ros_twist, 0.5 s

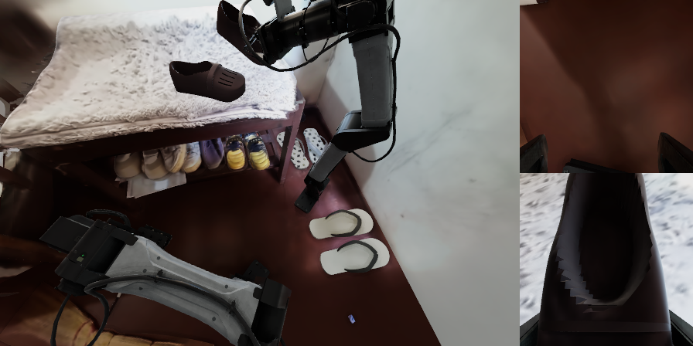R 287 -205 528, 89 6 -45, 9 -100 4, 64. L 223 301 247, 24 7 -97, 31 -95 1, 71. Camera -21 189 750, 30 -42 -86, -79 -61 1

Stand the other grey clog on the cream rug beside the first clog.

right_twist: {linear: {x: 0.039, y: -0.005, z: -0.074}, angular: {x: -0.01, y: 0.25, z: -0.04}}
right_gripper: {position: 0.059}
left_twist: {linear: {x: 0.000, y: 0.000, z: 0.000}, angular: {x: 0.00, y: 0.00, z: 0.00}}
left_gripper: {position: 0.072}
